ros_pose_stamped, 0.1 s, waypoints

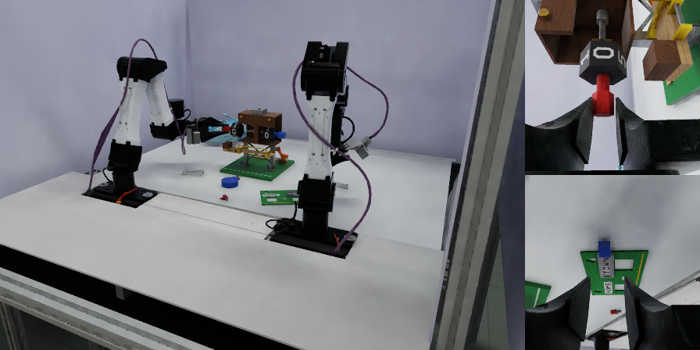R 240 -224 72, 0 1 -100, -87 -49 -1, 36. L 376 168 132, 25 -97 -1, -7 0 -100, 22. Camera -878 -591 513, 84 41 -36, 44 -90 0
right_pose: {position: {x: 0.2398, y: -0.2237, z: 0.0719}, orientation: {x: -0.862, y: 0.507, z: 0.000, w: 0.004}}
right_gripper: {position: 0.0355}
left_pose: {position: {x: 0.3759, y: 0.1683, z: 0.1320}, orientation: {x: -0.115, y: 0.703, z: -0.699, w: 0.065}}
left_gripper: {position: 0.0223}

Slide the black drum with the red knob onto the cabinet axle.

right_pose: {position: {x: 0.2395, y: -0.2235, z: 0.0717}, orientation: {x: -0.860, y: 0.510, z: -0.001, w: 0.002}}
right_gripper: {position: 0.0359}
left_pose: {position: {x: 0.3750, y: 0.1685, z: 0.1352}, orientation: {x: -0.111, y: 0.701, z: -0.701, w: 0.071}}
left_gripper: {position: 0.0070}
